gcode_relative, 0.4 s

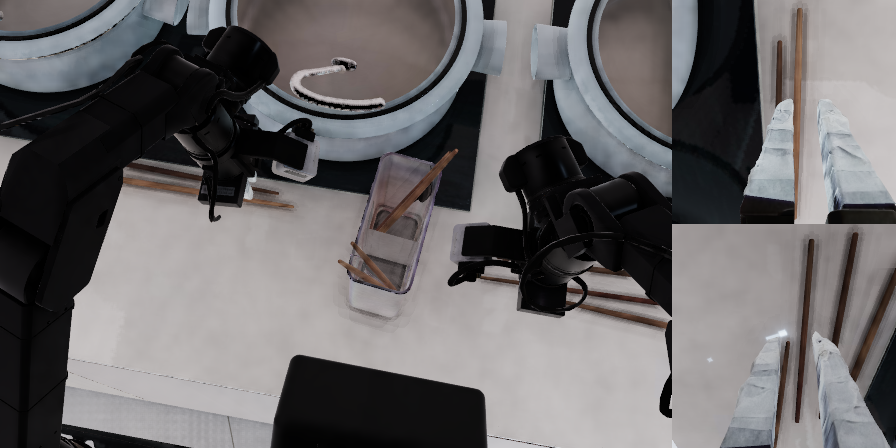R 304 -158 68, 3 4 -100, 100 2 3, 23. L 356 181 71, 3 -19 -98, -100 -4 -2, 16. Camera 58 16 884, 31 6 -95, 19 -98 0

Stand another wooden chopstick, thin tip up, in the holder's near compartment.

T1 G91 G1 X4.8 Y-6.0 Z-13.8 A-3.5 B1.1 C0.7 S24.0
T2 G91 G1 X0.6 Y15.5 Z-13.7 A3.4 B0.6 C-0.3 S17.5
